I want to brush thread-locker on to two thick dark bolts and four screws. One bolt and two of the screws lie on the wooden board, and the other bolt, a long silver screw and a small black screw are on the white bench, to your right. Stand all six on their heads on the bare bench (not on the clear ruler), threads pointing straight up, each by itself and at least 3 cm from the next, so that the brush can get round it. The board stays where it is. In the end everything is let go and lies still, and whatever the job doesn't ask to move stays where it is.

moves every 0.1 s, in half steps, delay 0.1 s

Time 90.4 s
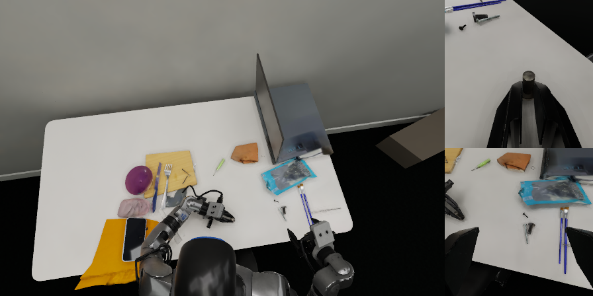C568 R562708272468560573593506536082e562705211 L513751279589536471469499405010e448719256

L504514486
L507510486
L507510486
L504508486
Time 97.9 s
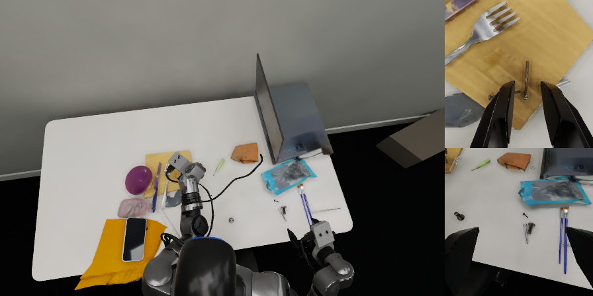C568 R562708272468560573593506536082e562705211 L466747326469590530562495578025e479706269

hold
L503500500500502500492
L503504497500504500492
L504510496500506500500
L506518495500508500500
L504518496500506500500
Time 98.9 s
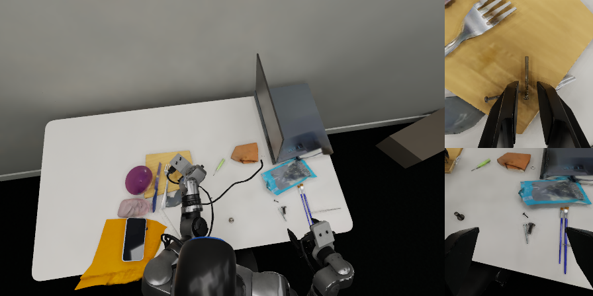C568 R562708272468560573593506536082e562705211 L467751325471590531565495576018e479707268

L499512499
L499510499
L500508497
L499508496
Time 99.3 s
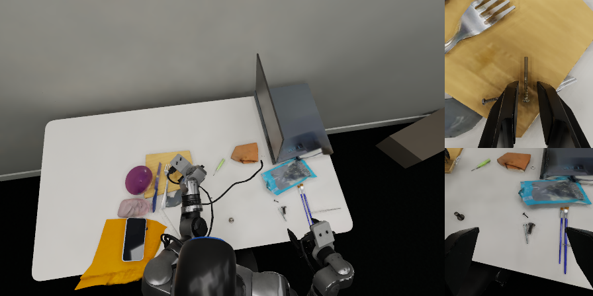C568 R562708272468560573593506536082e562705211 L467752326470590532565495576018e478707268

L499508496
L500508494
L500508494
L500508494
L500508494
L500508494
L500508494
L499508496
L499508496
L499506496
L499506496497500500494
L499506496497500500494
L500508497497500500492
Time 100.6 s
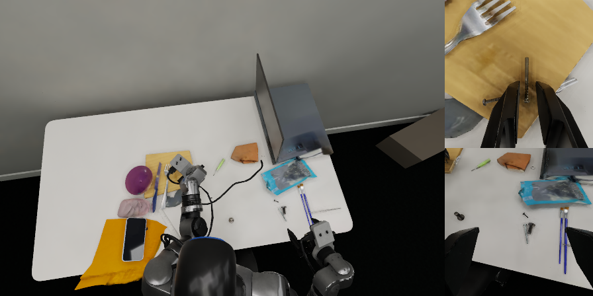C568 R562708272468560573593506536082e562705211 L467752326470590532565495576014e478707268

L503506497499502499493
L503506497499502499495
L503506497
L503506497
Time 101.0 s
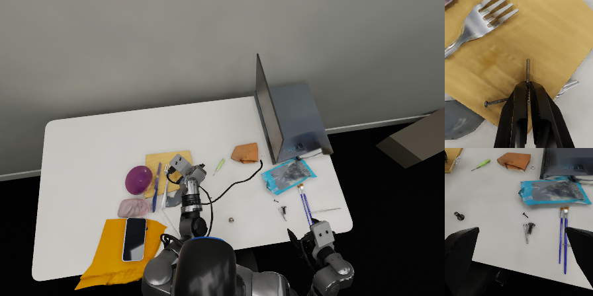C568 R562708272468560573593506536082e562705211 L466752326469590531565496576003e478707268

L504506496
L506506498
L503490497
L504474496
L501454499
L501438504
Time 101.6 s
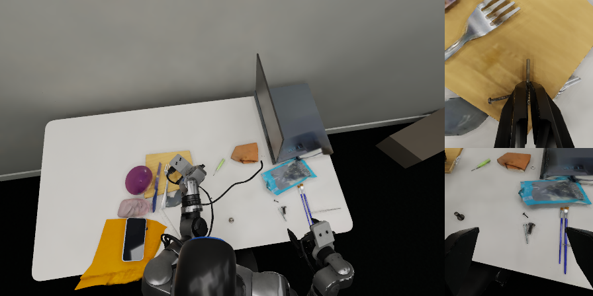C568 R562708272468560573593506536082e562705211 L467750324469590530566497575003e479707268

L501452507
L501474504
L502488506
L504488507
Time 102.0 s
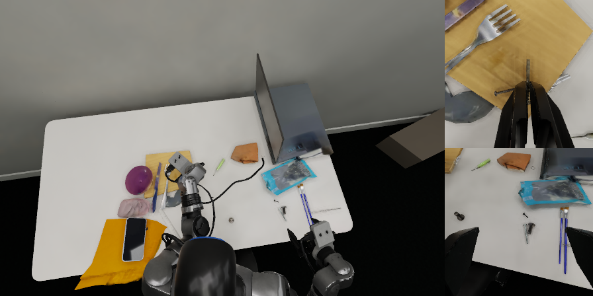C568 R562708272468560573593506536082e562705211 L466745325469590530566497575003e480706269

L504490507
L502490506
L504490507
L504490507
L504490507
L504490507
L504490507
L501492504
L500494503
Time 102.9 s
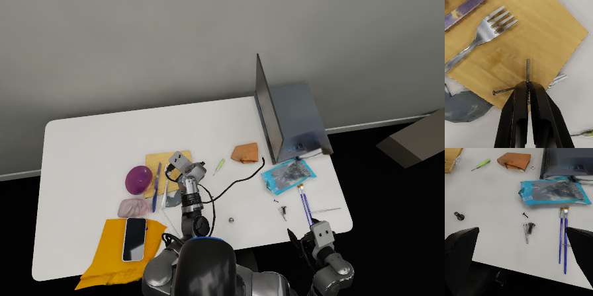C568 R562708272468560573593506536082e562705211 L467744325470590531566496575003e480705269

hold
hold
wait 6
L504500504500508500500
L506498510501516501500
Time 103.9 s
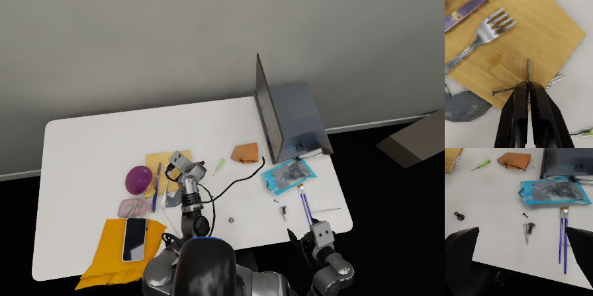C568 R562708272468560573593506536082e562705211 L467743326470590531566496575003e480705269

L513496518504536504500
L522496525504552507500
L527498524502570509500
L531500520501582510500
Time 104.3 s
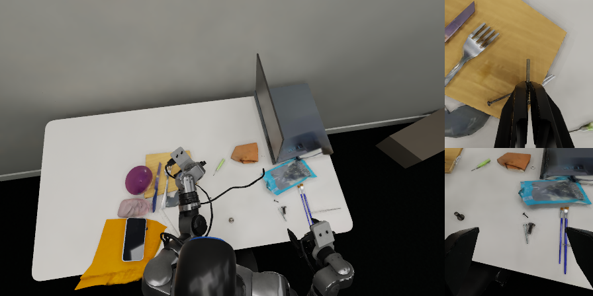C568 R562708272468560573593506536082e562705211 L468742330476588541583496555003e476705271

L536502508498590510500
L537506497496590511500
L535510482495590510500
L533508474495590507500
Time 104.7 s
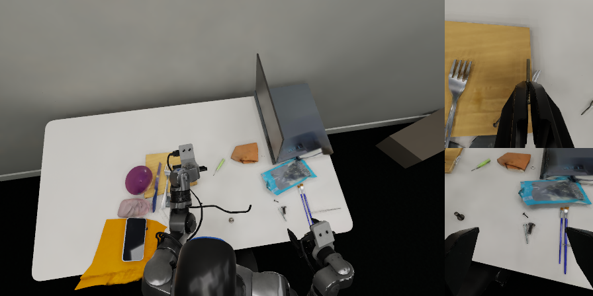C568 R562708272468560573593506536082e562705211 L472742332493587548599502512003e468706272

L532508461494590505500
L533512450493592504500
L532516437491592502500
L530518428492590499500
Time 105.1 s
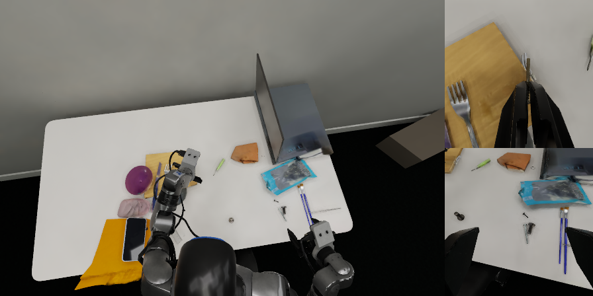C568 R562708272468560573593506536082e562705211 L473743326513589545591507459003e452706272

L532518418490590495500
L530518413489590494500
L524518409491586492500
L521514412495582491500
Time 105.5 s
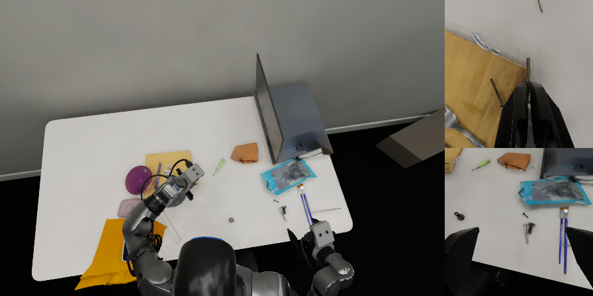C568 R562708272468560573593506536082e562705211 L476747309534592521551501414003e436699269

L514512431499566490500
L510516445501552492500
L509516474502530493500
L506514495504514496500
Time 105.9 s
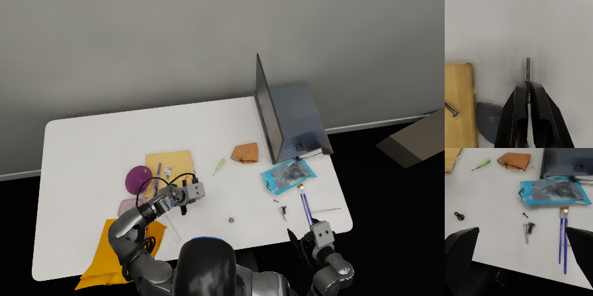C568 R562708272468560573593506536082e562705211 L477751297541591506521497402003e430697265

L502510509504502496500
L498510515506498498500
L496506517506496498500
L499504517506496498500
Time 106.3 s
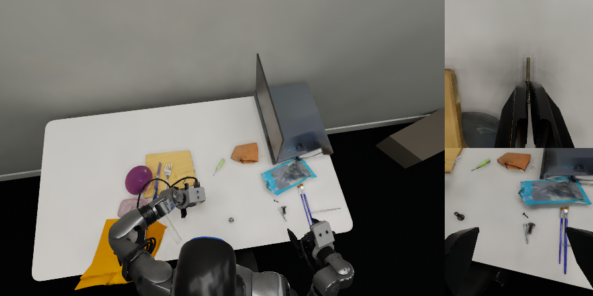C568 R562708272468560573593506536082e562705211 L478754296542591504516496401003e430698264

L499500517506494498500
L498500515504494496500
L496500514503494497500
L496500514503494497500
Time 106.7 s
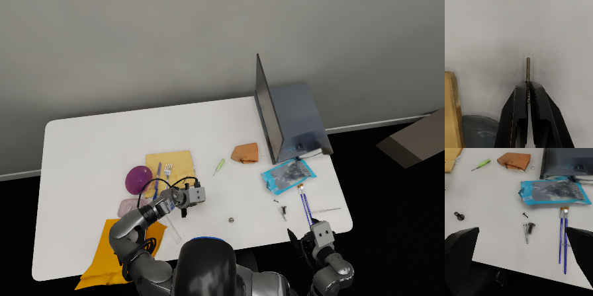C568 R562708272468560573593506536082e562705211 L478755296543590504515497401003e430698264

L495500512503494500500
L496500511504494499500
L496500511504494499500
L495500512504494499500
L495500512503494500500
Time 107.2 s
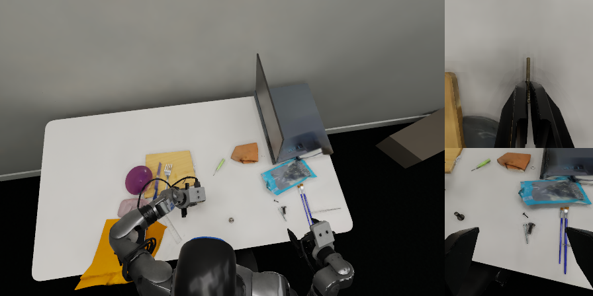C568 R562708272468560573593506536082e562705211 L478755296543590504515497401003e430698264

L494500511503494500500
L494500511503494500500
L494500511503494500500
L494500511503494500500
L494500511503494500500
L494500511503494500500
L494500511503494500515
L495500510503494500515
L494500511503494500509
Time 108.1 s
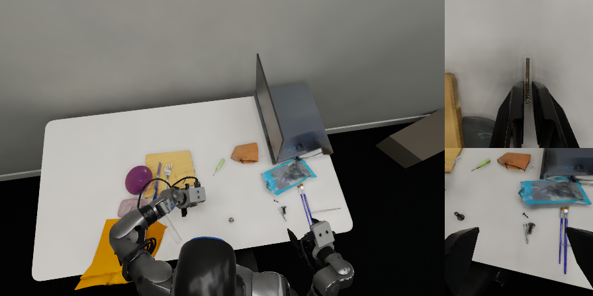C568 R562708272468560573593506536082e562705211 L478755296544590504515497401011e430698264

L495500510
L495500510
L494500508
L494498508
L494496508501496504500
L494494505498498525500
L491492505496498544500
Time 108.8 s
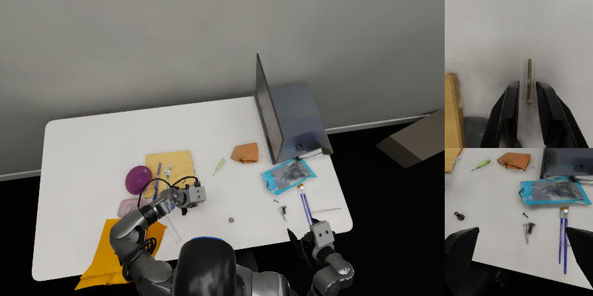C568 R562708272468560573593506536082e562705211 L478755297541591505517498401016e432698266

L490494498490500567500
L488498495486500581500
L479500494484498591500
L468502497487492594500
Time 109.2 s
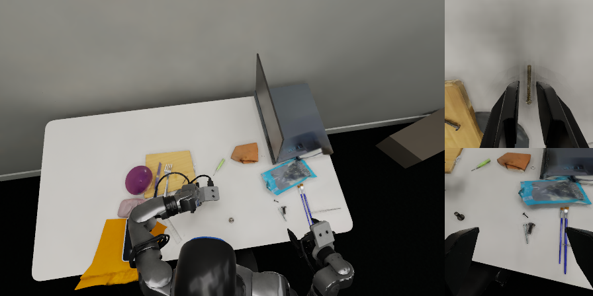C568 R562708272468560573593506536082e562705211 L480753296496600498511499401016e450695276

L467502499490492576500
L468502507493490559500
L475506508498492534500
L487508509500494516500
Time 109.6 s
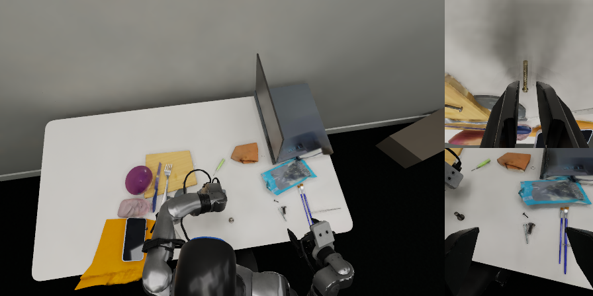C568 R562708272468560573593506536082e562705211 L477754295461592493512498401016e469692279

L491506508
L497506505
L497504505
L497504505
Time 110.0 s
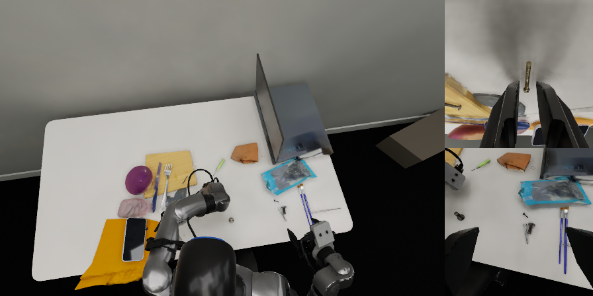C568 R562708272468560573593506536082e562705211 L476755296457590492515499401016e472692278

L497504505
L497504505
L498504504
L498504504
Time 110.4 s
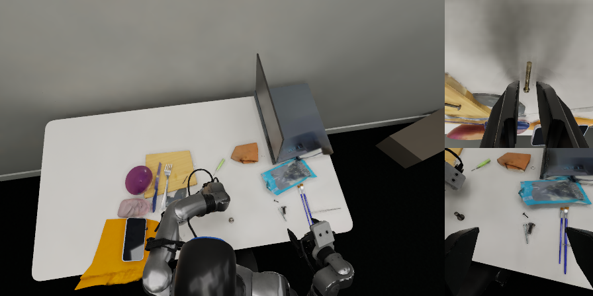C568 R562708272468560573593506536082e562705211 L476755296457590492516499401016e472692278

L497504505
L497504505
L497504505
L497504503
L498504504
L498504504
L496504504
L497504505501500499494
L498504504501500499494
L497504503499500499492
L497504500499500499494
L499504499497500497495
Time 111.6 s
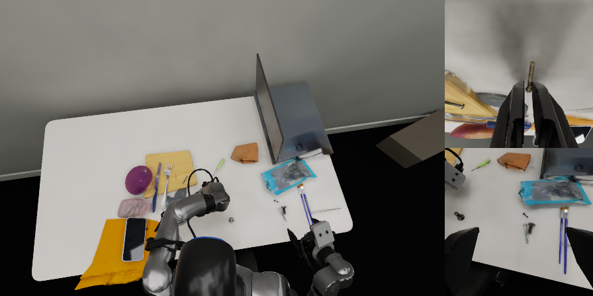C568 R562708272468560573593506536082e562705211 L476755297456590494515501401005e472692278

L500504497
L500504497
L500504497
L500504497499498499504
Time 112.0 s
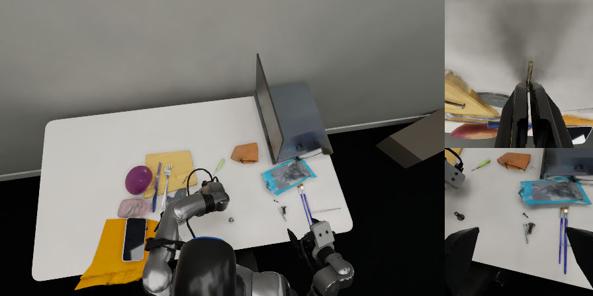C568 R562708272468560573593506536082e562705211 L476755297457590494515500401003e472692279

L502488496
L502472496
L503454497
L506442500
L506462498
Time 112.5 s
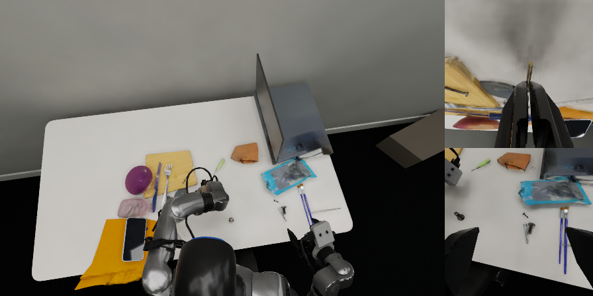C568 R562708272468560573593506536082e562705211 L475748297456590495514501401003e470689280

L506482495
L506496498
L506496500
L505496503
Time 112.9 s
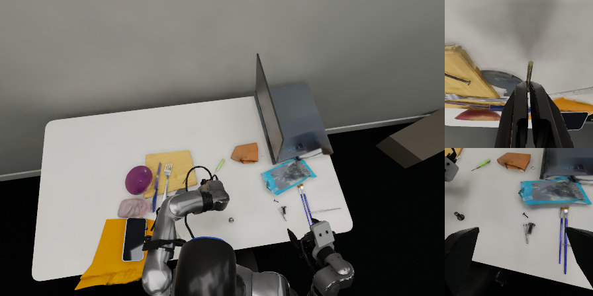C568 R562708272468560573593506536082e562705211 L475747296456590494514500401003e470686281

L507496502
L507496502
L507496502
L507496502
L507496502
L505496503
L503496503
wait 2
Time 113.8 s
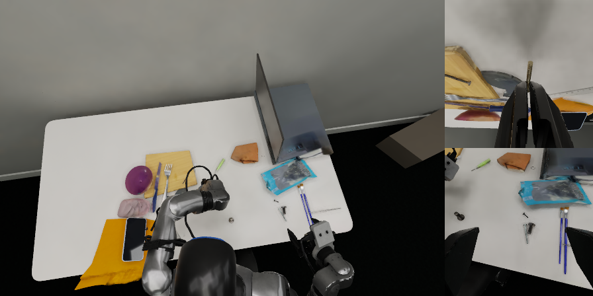C568 R562708272468560573593506536082e562705211 L476746296457590493515500401003e469686281

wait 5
L499496508502500493500
L498494515505498485500
L498486534512494465500
L500482545520494450500
L508478554527492434500
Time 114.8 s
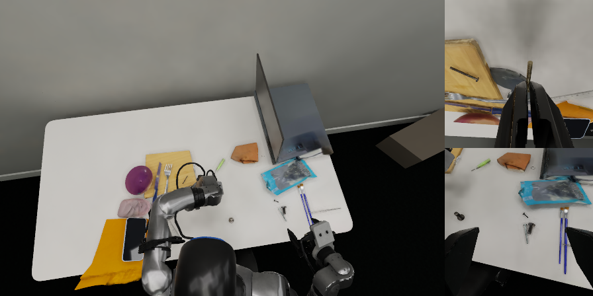C568 R562708272468560573593506536082e562705211 L473744301473596496522502402003e459685280

L522476558533494423500
L536476553535492416500
L548474543535494413500
L564476527537494412500
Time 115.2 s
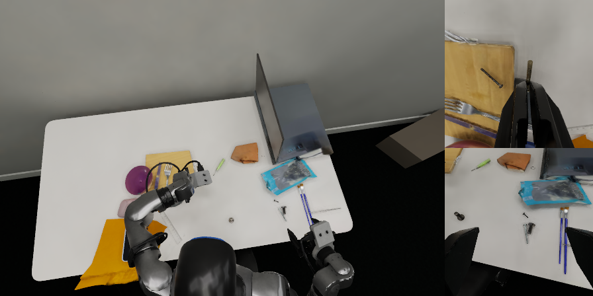C568 R562708272468560573593506536082e562705211 L474744308518598512532506405003e440692274

L567476518538494410500
L578480503537492409500
L581480498538490410500
L577486488535492419500
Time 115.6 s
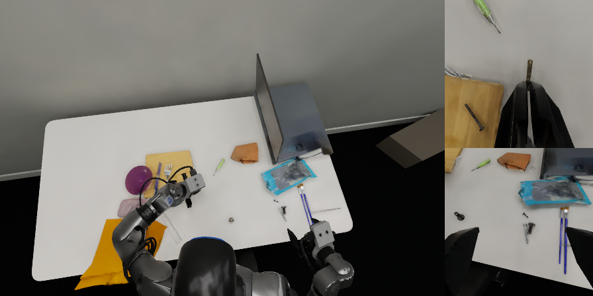C568 R562708272468560573593506536082e562705211 L483747307557578527540503408003e431703262

L569488484531492427500
L546498492523494450500
L529508493516496467500
L513514497511498485500
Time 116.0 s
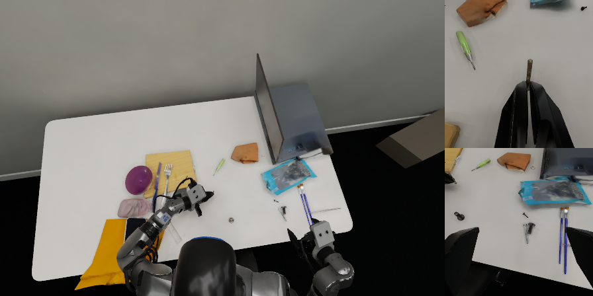C568 R562708272468560573593506536082e562705211 L495747304580544540546498411003e433714250

L506520495505500493500
L503518495
L503516492
L503514492
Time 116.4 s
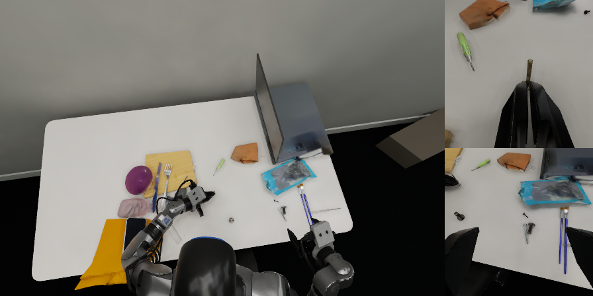C568 R562708272468560573593506536082e562705211 L495750305581541542546499411003e435716249

L505514490
L505514490
L505512490
L505510490
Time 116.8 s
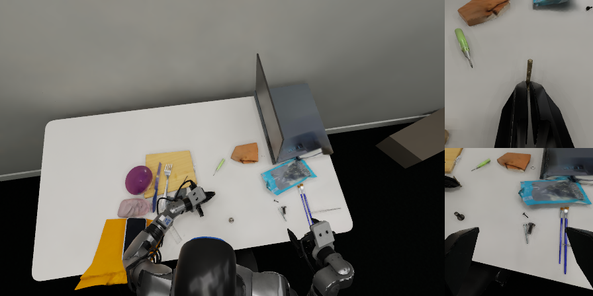C568 R562708272468560573593506536082e562705211 L495752305581540542546500411003e436717249

L505508490
L504508489
L504508489
L504508489
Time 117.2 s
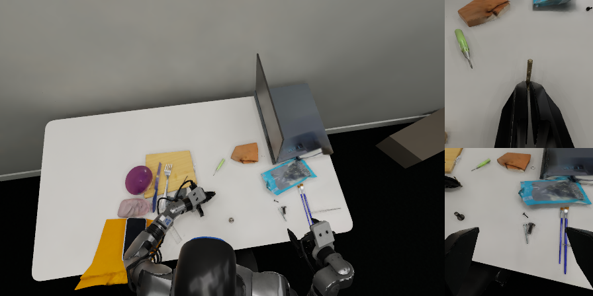C568 R562708272468560573593506536082e562705211 L495752305582539542546500411003e436717249

L504508489
L504508489
L504508489
L502508490
L501506492
L501506492
L501506492
L499506493
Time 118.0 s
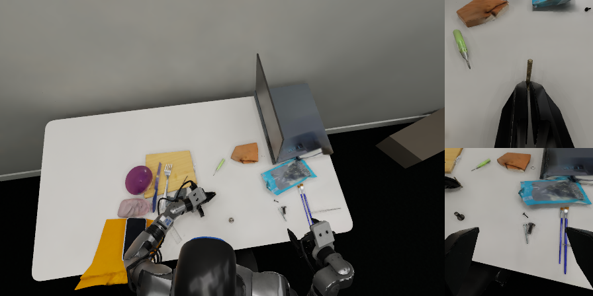C568 R562708272468560573593506536082e562705211 L496752305582539542546500411003e436717249

L499506493
L499506493
L499506493
L498506494
L499506496
L499506496
L499506496
L499506496
L499506496
L499504496497500503523
L499502496497500503523
L497492497501500499514
L497484500
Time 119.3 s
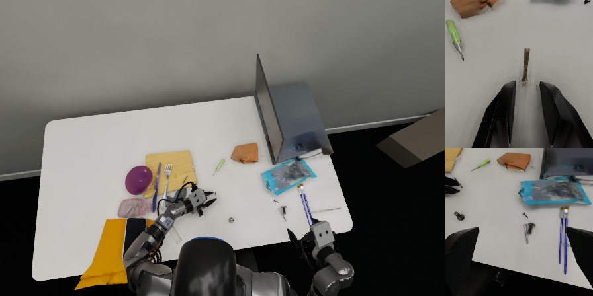C568 R562708272468560573593506536082e562705211 L495754303581542540545498411024e435717248

L483478496
L475470493
L458458495500494500500
L446450497497490503500
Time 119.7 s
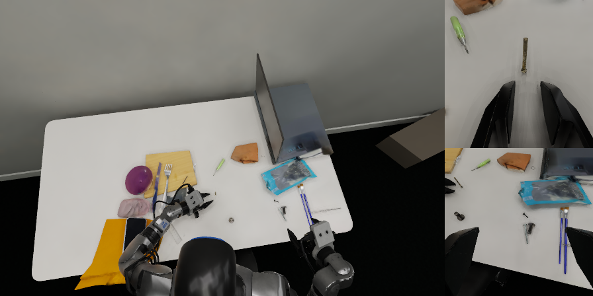C568 R562708272468560573593506536082e562705211 L490752300580544541546499411024e431714246

L430444514488478511500
L423442528481468517500
L426448546473456527500
L431458558465448533500
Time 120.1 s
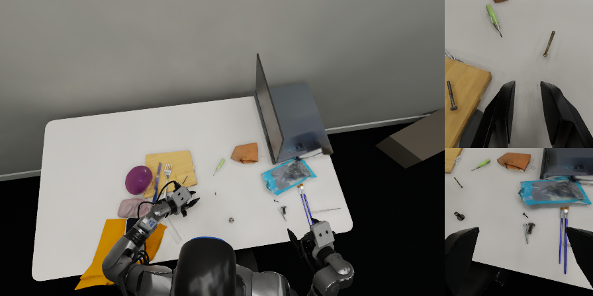C568 R562708272468560573593506536082e562705211 L477746303568556547558497419024e425707246

L444478560460444536500
L450496552455442537500
L462516539458450531500
L467526529463458527500
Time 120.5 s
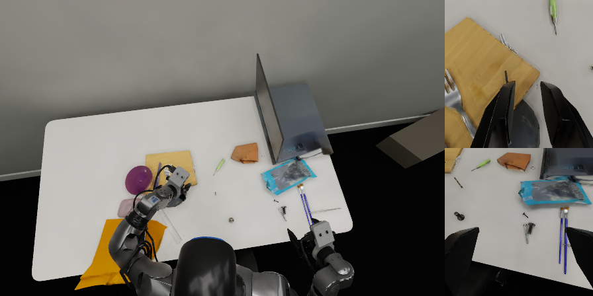C568 R562708272468560573593506536082e562705211 L470742315538579549581498442024e429704258

L473528518476470518500
L482524513488480511500
L488514511498490504500
L496504511
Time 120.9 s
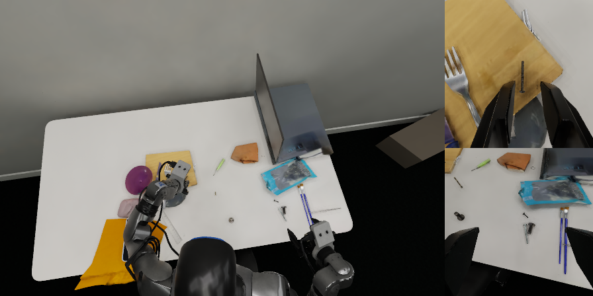C568 R562708272468560573593506536082e562705211 L466748317520589540590499456024e437705265

L499496514
L499494511
L499492511
L501490510
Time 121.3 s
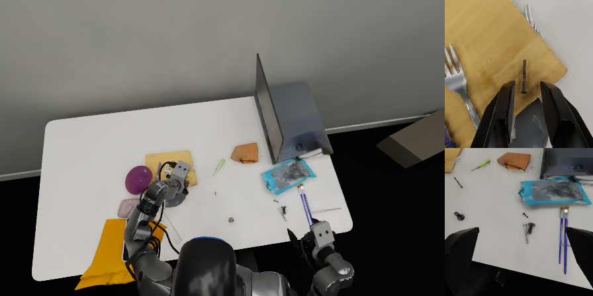C568 R562708272468560573593506536082e562705211 L466749317520589541590500456024e437706265

L501490510
L501490510
L501490510
L501490510
L501488510
L501488510
L502488511
L502488511
L501490510
L501492510503500497492
L499496511504502499492
L496502511
L496504511506502498500
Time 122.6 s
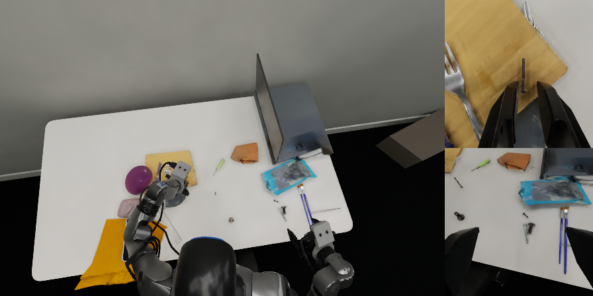C568 R562708272468560573593506536082e562705211 L466750317520590540589500455017e437706265

L498506510506502498500
L498508510
L499506511
L496506511
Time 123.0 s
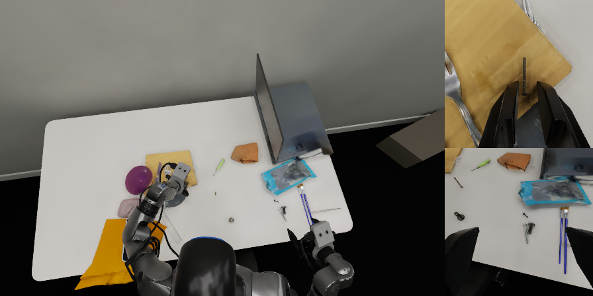C568 R562708272468560573593506536082e562705211 L466752317522589541588500453017e436706265

L497508505
L496510504
L496510501
L496508498
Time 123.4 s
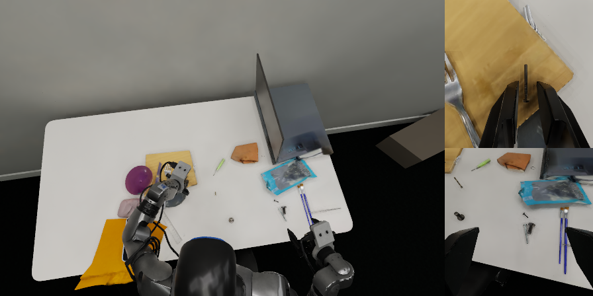C568 R562708272468560573593506536082e562705211 L466752318523588543588500453017e436706265

L496508496
L496508496
L496510496
L496510496
L496510496
L496508496
L496508496
L496510496
L496510496
L496510496
L496508496
L496508496497498500494
L496508496497498500494
L496510496496498501492
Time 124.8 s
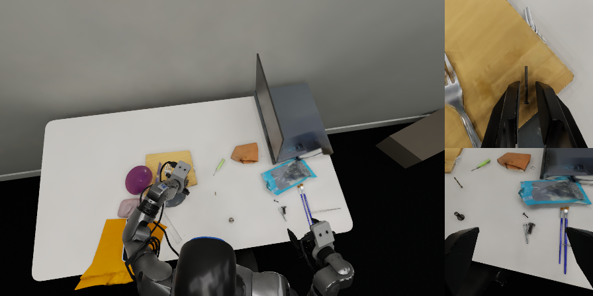C568 R562708272468560573593506536082e562705211 L466752319523587543588500453012e436706265

L495510494497498503493
L495508494497498503495
L498508494
L498508494
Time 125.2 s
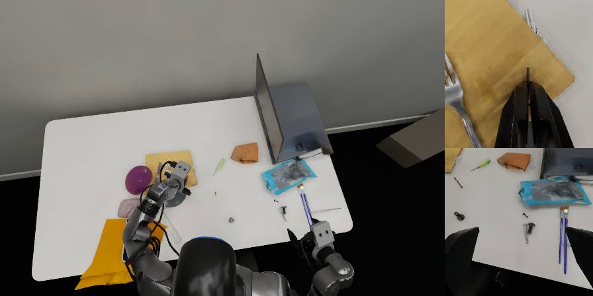C568 R562708272468560573593506536082e562705211 L466752319523587544589500454002e436706265

L498508494
L496508493
L496492493
L498476494
L496456496
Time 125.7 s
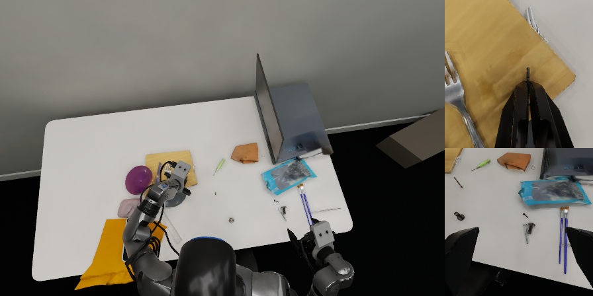C568 R562708272468560573593506536082e562705211 L465752318520589541589501454002e436705265

L500440503
L504448510504500496500
L505470509504500496500
L502482509504498496500
